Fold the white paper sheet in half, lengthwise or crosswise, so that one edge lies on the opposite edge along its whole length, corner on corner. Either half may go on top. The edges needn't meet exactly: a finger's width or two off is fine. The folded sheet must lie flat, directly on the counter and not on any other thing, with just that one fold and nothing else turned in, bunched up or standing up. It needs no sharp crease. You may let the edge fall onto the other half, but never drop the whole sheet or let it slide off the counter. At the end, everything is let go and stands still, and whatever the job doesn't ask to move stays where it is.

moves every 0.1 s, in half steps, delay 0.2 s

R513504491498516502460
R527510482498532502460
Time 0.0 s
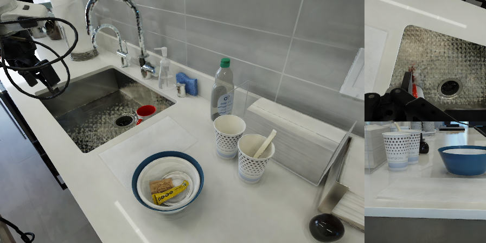C539 R405576376499598518412491547088e359478259

R548522468496554504460
R563532459494572504464
R575548452494588504474
R581560450494600504483
R584576448492610507492
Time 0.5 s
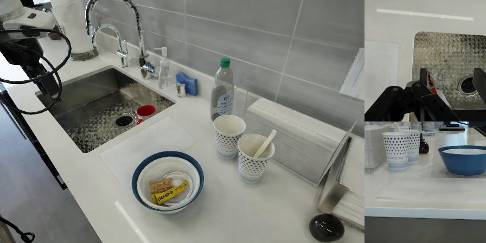C539 R412580371500599515432489573047e357478262

R586588447492616507500
R585600450493620509500
R583608452493622509500
R575614458493618511500
R571616463495616510500
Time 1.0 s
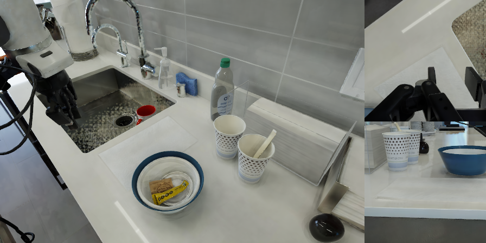C539 R428596359505600507498493600039e357476274

R562612469495606510500
R556606474495598510500
R547592482495582508500
R541578489494570506500
R530550502498546504500
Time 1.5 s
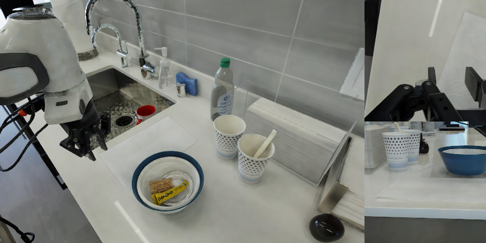C539 R438613351502600502556498583039e369473289

R521528508500526502500
R515510511500512500500
R513500511
R511496509
R511496507
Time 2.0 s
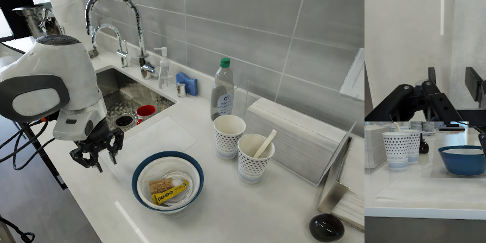C539 R441622350499600500575501566039e381473296

R510498503
R510498503
R510498503
R510498503
R510498503
R510498503
R508498503
R506500504
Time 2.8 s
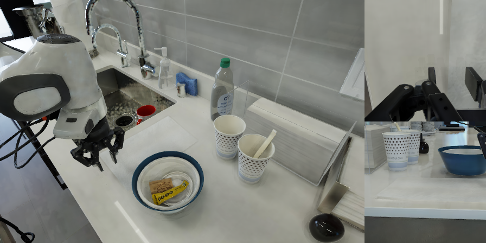C539 R442621351499600500575500566039e381473296

hold
hold
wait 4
R502504504
R506506506
R506508506
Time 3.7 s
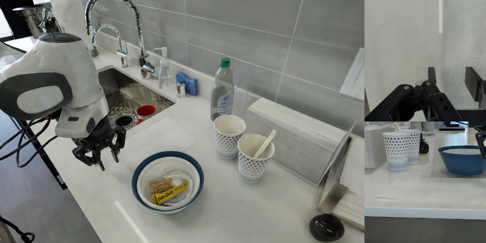C539 R442622351500600500575500566039e382473297

R506512506
R504516504
R502516502
R500518502
R500518502
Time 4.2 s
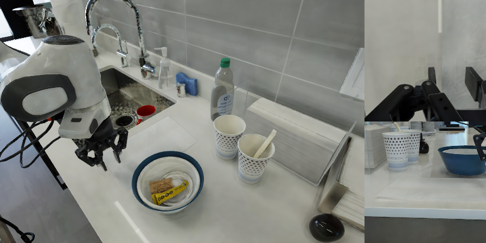C539 R443623352500600500575500566039e384474297

R500516502
R500514500
R500514500
R500514500
R500514500
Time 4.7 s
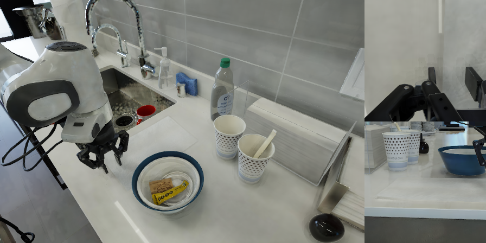C539 R443626352500600500575500566039e388474299

R500516500
R500516500
R500516500
R500516500
R500516500
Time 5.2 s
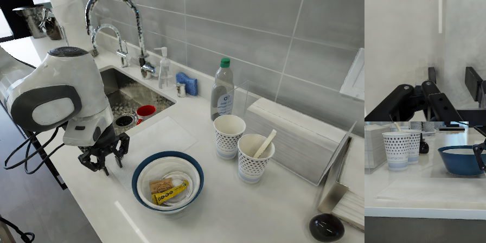C539 R443629352500600500575500566039e390475300

R500500500
hold
hold
hold
hold
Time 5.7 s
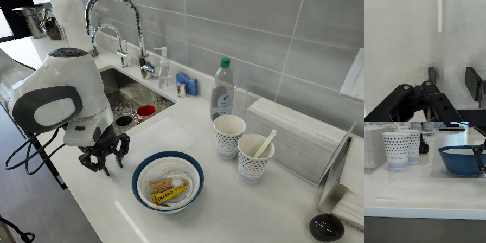C539 R444629352501600499575500566039e391475300

R498500498500500500460
R498500498500500500460
R498500498500500500464
R494502494498500502473
R494502494498500502482
R494502494498500502491
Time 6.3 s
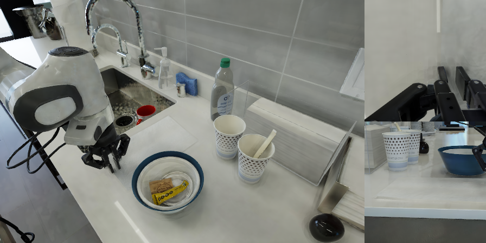C539 R444628353501600500575499566009e391475300

R490486501498500502491
R484472505500500504491
R487444513
R489418519
R508386525494496502491
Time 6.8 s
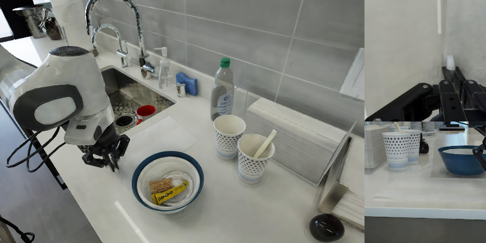C539 R443628353499600501576501564009e389475299

R520364531492496505491
R541358543489496509491
R554362552487496513491
R571384563485496517491
R587404570483498517491
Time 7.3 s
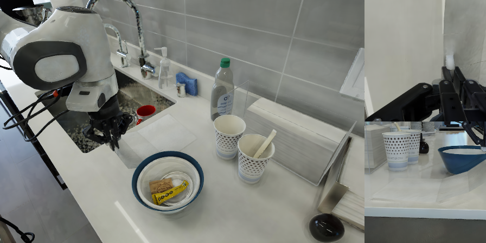C539 R448607361495600496576507565009e383474297

R604438577481498519491
R615464586480500522491
R621496591480502524491
R626518597478502524491
R622544597480502522491
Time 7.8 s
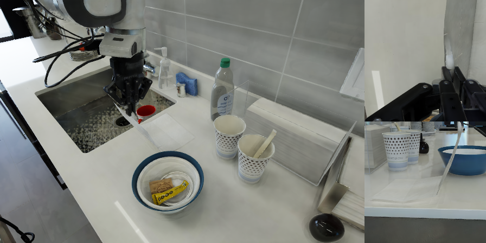C539 R463592374485598488573520566009e397479303

R616562600479502518491
R599576589483502511491
R586582574486502507491
R566572555490502503491
R553556540490502499491
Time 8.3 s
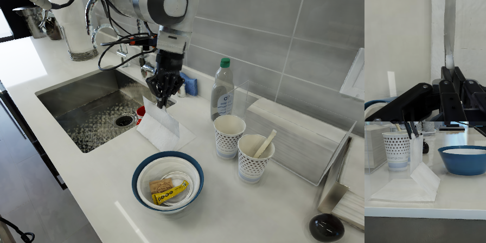C539 R481602390473594481570533563009e423496316

R538532527492500497491
R528514520492500495491
R517500511492498495491
R510494503492498495491
R506494500492498495491
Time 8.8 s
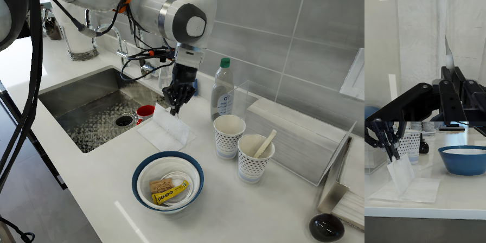C539 R488612396472594481570534563009e432508323

R506492498492500495491
R504492496492500495491
R504492496492500495491
R504492496492498495491
R504492496492498495491
R504492496492498495491
R504492496492498495491
R504494496492498495491
R504494498494500496491
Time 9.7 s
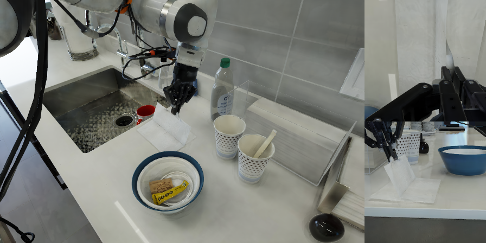C539 R488612396472594480570534563009e432509324

R502496500
R504498498
R504498498
R504498498
hold
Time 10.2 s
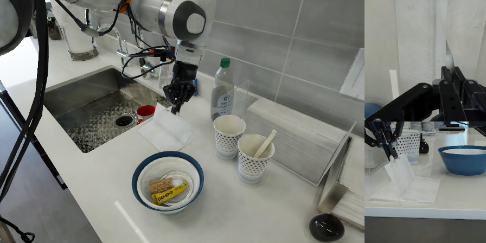C539 R488611396473594478570535562009e431509325

hold
hold
hold
R500498500498500498522
R500498500500500498522
R498486498502500496540
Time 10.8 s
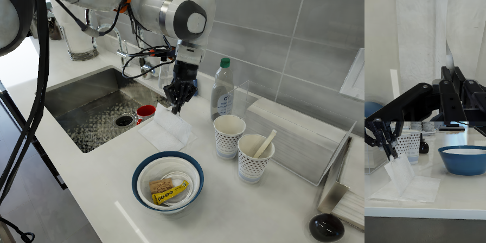C539 R489611395473594477570535562009e431509325

R498472496506500494534
R489440487513500483540
R478408478522500474539
R457388455528500468540
R433378433532500466534
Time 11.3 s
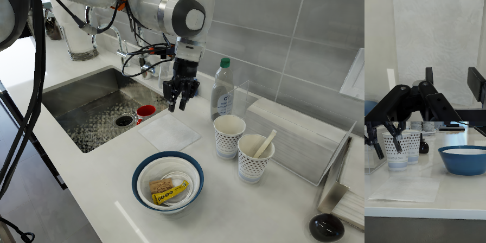C539 R490607397479596481572529563053e427504322

R418398422528500472526
R414422416524500476517
R426456427519498483508
R442480442515498487500
R459498459510498493500
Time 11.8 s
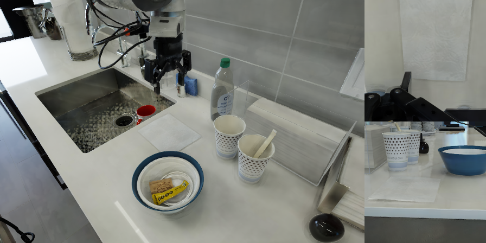C539 R484587391497600495576506565088e411485310

R470506474508498497500
R479506484508498499500
R483506489508498499500
R485502489508498499500
R483500491508498501500
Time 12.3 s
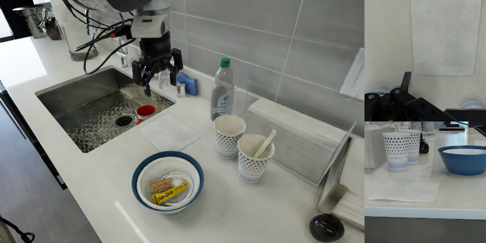C539 R480587387500600497576502565088e403480306

R483500491506498502500
R483498491506498500500
R483498491506498500500
R483498491506498500500
R483498491506498500500
R483500491506498500500
R483500491506498500500
R485500489506496502500
R487500491506496502500
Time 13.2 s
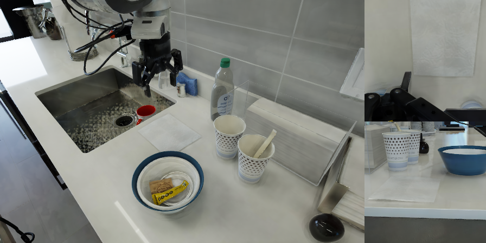C539 R480587387500600497576502565088e403480306

R487502491
R487502491
R487502493
R487502493
R487502493
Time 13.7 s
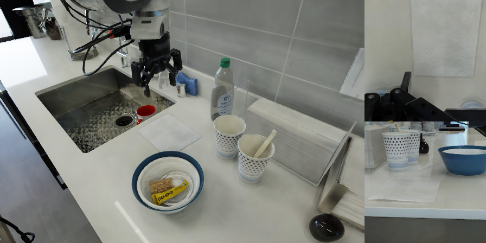C539 R480587387500600498576502566088e402479305

R487502493
R487502493
R487502493
R489502493
R494500494
R496500496
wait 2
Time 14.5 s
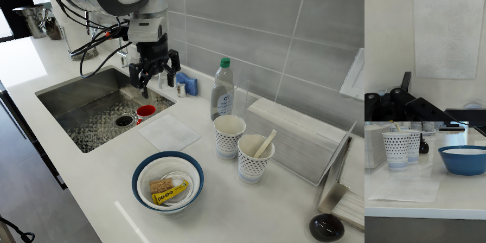C539 R478587385499600500575500566088e401479304

hold
R502500504
R502500504
R502500504
R502500504
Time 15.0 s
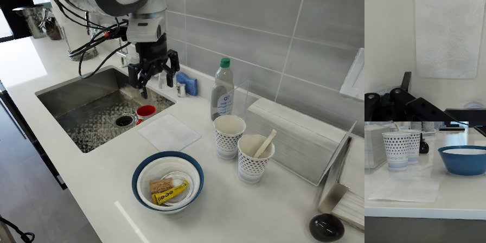C539 R478587385500600500575500566088e400478304

R502500504
R502500504
R502500504
R502500504
R502500504
